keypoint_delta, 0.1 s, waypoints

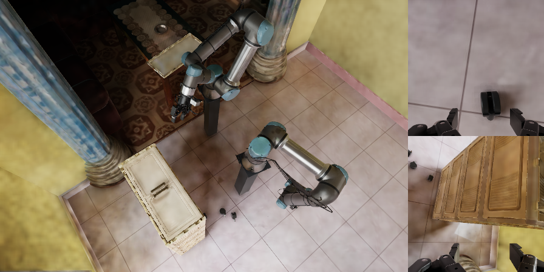R -149 1282 757, -34 79 -51, -57 -61 -56, 72. L 704 2056 462, 0 100 0, 70 0 71, 72. Camera 2162, 0 89 46, 100 0 0

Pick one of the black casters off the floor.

R501500500501503504495497500 L516496494497501495503501501
